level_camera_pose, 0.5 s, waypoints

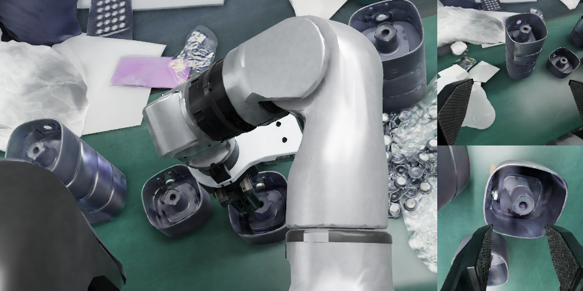R -182 621 266, -1 100 2, 28 2 -96, 44. L -491 442 170, 24 57 78, 96 -1 -29, 82. Camera 702, -29 84 45, 94 33 0
R454655317499600502528502404044 L377611292524557578596499471082

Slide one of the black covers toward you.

R456665315501600499565499424042
